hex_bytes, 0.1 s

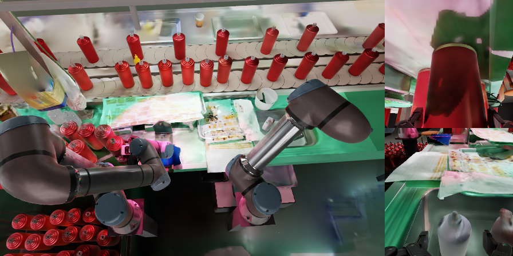R 500 1045 599, -78 62 -11, -14 0 99, 78. L -384 973 460, -87 45 23, -25 0 -97, 88. Camera 1072, -1 86 52, 100 1 0

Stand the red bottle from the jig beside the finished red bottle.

8008008008008008001B57F47FE7B9800800800002
